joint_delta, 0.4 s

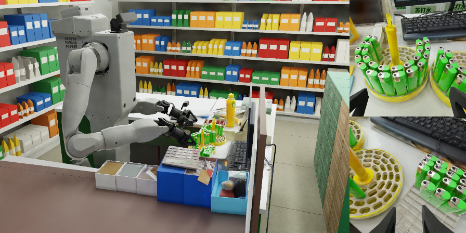R joints -10 -36 43 113 -38 -38 -12, 521 -20 102, 66 49 -57, 61 -79 2, 28. L joints -31 4 2 -126 4 26 -1, 445 238 119, 93 -1 -36, -2 -100 -2, 89. Camera 1004 -1660 877, -32 88 -34, 94 34 0

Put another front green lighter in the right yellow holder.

R541499465510467530414502
